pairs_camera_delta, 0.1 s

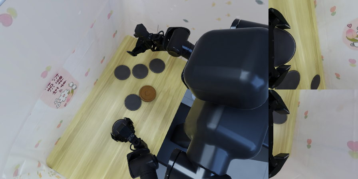R -27 -266 1005, -77 -12 63, 35 -90 25, 107. L -97 206 990, -60 -34 72, 66 -72 21, 103. Camera 1087, 0 -28 -96

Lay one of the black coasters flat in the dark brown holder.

L: position x=+2 y=+4 z=+10 rotation rx=+0.1 ry=+0.0 rz=+0.1 grip=-11
